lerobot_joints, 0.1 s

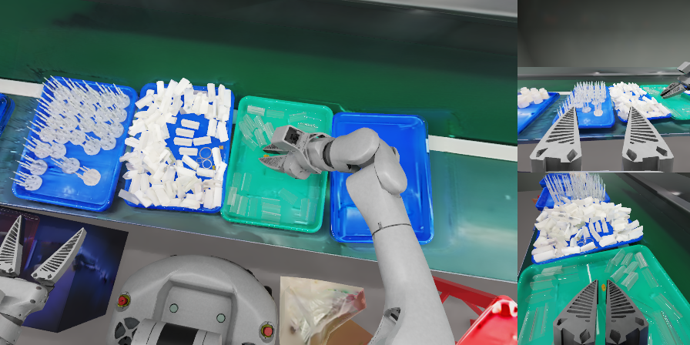R joints 18 -44 -85 -62 34 -13 59, 615 -142 29, 12 56 -82, 98 -20 0, 19. L joints 127 -3 -8 -163 -6 18 -5, 341 257 172, 93 -1 -37, 0 -100 1, 119. Camera 354 -165 947, 23 4 -97, 19 -98 1
{"right_j1.pos": 17.9, "right_j2.pos": -44.1, "right_j3.pos": -84.6, "right_j4.pos": -62.0, "right_j5.pos": 33.8, "right_j6.pos": -13.1, "right_j7.pos": 58.6, "right_grip.pos": 16, "left_j1.pos": 127.2, "left_j2.pos": -3.1, "left_j3.pos": -8.3, "left_j4.pos": -163.0, "left_j5.pos": -6.1, "left_j6.pos": 17.9, "left_j7.pos": -5.5, "left_grip.pos": 99}

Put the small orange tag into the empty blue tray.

{"right_j1.pos": 18.0, "right_j2.pos": -44.2, "right_j3.pos": -84.5, "right_j4.pos": -62.0, "right_j5.pos": 33.8, "right_j6.pos": -13.4, "right_j7.pos": 58.6, "right_grip.pos": 16, "left_j1.pos": 127.2, "left_j2.pos": -3.1, "left_j3.pos": -8.3, "left_j4.pos": -163.0, "left_j5.pos": -6.1, "left_j6.pos": 17.9, "left_j7.pos": -5.5, "left_grip.pos": 99}
